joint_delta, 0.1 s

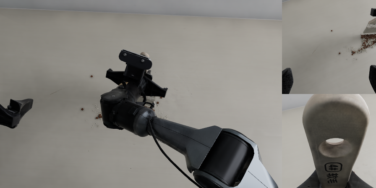R joints 58 124 -91 -60 64 106, 393 0 153, 76 -26 -59, -32 -95 0, 19. L joints 20 56 -54 -28 66 46, 236 285 304, 62 -24 -74, -37 -93 0, 99. Camera -9 -11 835, 44 2 -90, 5 -100 0

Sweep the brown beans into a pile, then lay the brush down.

R499504493510497486481 L500500500500500500501
